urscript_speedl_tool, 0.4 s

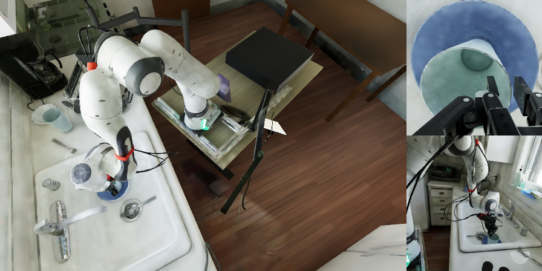R -454 964 241, -12 99 12, 73 17 -66, 24. Camera 904, 0 87 48, 100 0 0

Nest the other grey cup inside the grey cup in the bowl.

speedl(in_tool([0.002, -0.007, -0.060, 0.00, 0.00, 0.00]), a=5)
rq_move(187)
